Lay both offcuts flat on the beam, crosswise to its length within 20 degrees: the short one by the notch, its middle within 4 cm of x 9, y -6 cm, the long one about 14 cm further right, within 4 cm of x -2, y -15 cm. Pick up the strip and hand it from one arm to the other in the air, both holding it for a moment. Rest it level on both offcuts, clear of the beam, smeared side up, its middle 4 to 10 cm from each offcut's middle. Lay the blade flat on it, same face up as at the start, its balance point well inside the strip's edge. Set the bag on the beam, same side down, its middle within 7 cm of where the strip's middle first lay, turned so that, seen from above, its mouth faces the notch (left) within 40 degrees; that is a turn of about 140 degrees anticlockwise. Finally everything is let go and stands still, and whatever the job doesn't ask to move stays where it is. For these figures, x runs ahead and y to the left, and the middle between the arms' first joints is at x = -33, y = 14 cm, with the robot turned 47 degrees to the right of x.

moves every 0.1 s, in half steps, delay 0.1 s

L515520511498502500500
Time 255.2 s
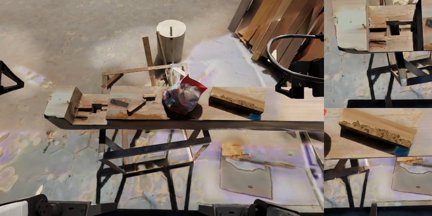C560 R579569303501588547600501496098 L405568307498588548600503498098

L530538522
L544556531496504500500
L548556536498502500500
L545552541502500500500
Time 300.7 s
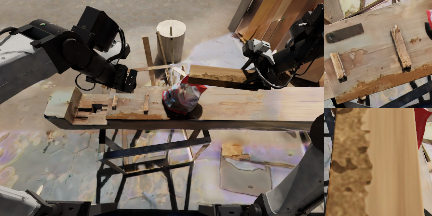C560 R558595331437577509518503598056 L466596333516589542593500464097

R409482505505502508490 L501458486509556491500
R409484509505502508490 L503454480509560489500
R409486509505502508490 L505456480509560489500
R409486509507502509490 L506452478511562489500
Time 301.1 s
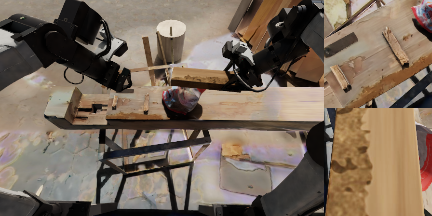C560 R544594329437577507516504599056 L464593333530588538582497443097

R409486509507502509490 L508452477511562489500
R409484509508500507490 L510454475511562487500
R413484512510500507490 L510460475509562487500
R415486512510500507490 L510470475507562488500
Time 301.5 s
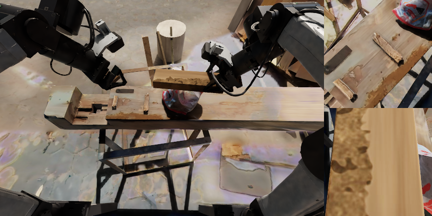C560 R530594328436577505513504599056 L463587333543584534565497424097

R425486511508502507490 L512480475505564488500
R433484513508502507490 L514492473503564490500
R445484514510500507490 L514498471501564490500
R451484514510500507490 L512494471501562488500
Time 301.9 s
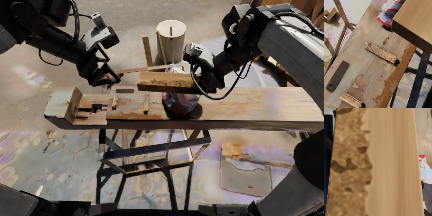C560 R520594326436577503512506599056 L463584333554581524542499409097

R457484517510498507490 L512490471501562488500
R461484517512498507490 L510490469501562486500
R464484519512496507490 L511490465499562486500
R466484524511496509490 L509492461497562486500
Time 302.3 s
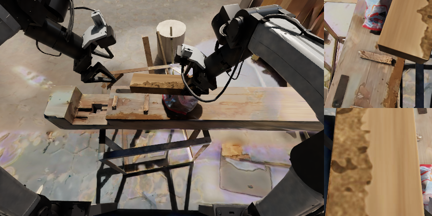C560 R515594325437577502510506599056 L463582334562578512516502401097

R468484524511496509490 L509494461495546490500
R468488524509496509490 L509496461493530491500
R468490524509494509490 L507498460490518493500
R468494524507494509490 L508496469490510493500
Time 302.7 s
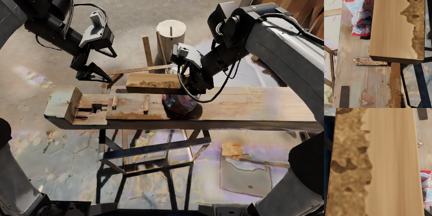C560 R513593325436577502509504600056 L464582334564577503500504400097

R470496524508494507490 L508494475490506493500
R470498520506492506490 L510494479490504493500
R475498518506494506490 L507496482492504493500
R479498518506496506490 L505498488494502496500
